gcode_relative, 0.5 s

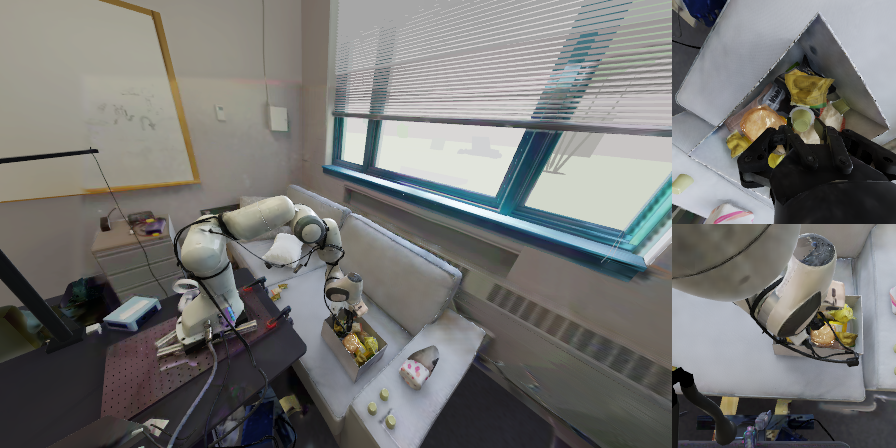R 500 -241 104, 0 -1 -100, 77 64 0, 42. Camera -73 -677 1075, 62 64 -45, 74 -67 6

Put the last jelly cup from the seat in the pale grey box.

G91 G1 X15.9 Y10.1 Z55.2 A0.2 B0.5 C3.0 S82.2
